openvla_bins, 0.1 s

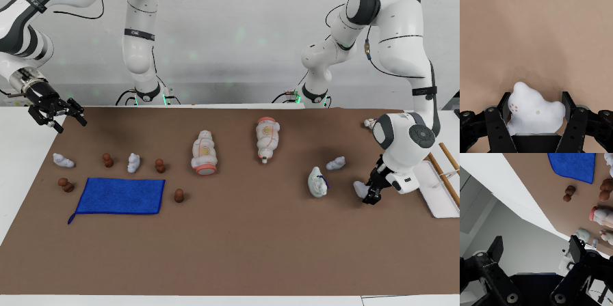R -487 -79 813, 69 72 3, 33 -35 88, 84. L 514 154 973, -1 59 81, -43 73 -54, 66. Camera 875, 2 -60 -80

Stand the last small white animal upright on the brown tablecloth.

128 128 128 128 128 128 246 128 128 128 128 128 128 75
